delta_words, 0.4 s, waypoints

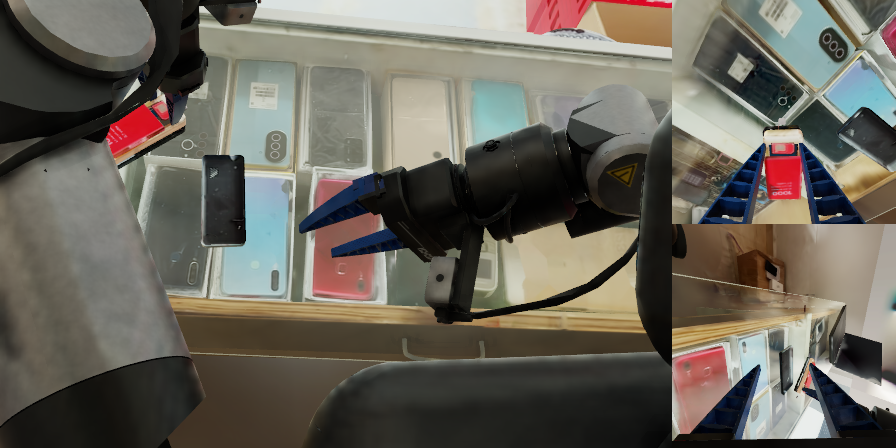R 64 617 340, -82 57 -6, -57 -82 -4, 59. L -120 655 517, -1 100 -1, 66 0 -75, 38. Camera 690, 10 86 50, 99 -12 0

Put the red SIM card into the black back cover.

R right 0 tipaway 0 open 1 L away 1 close 17
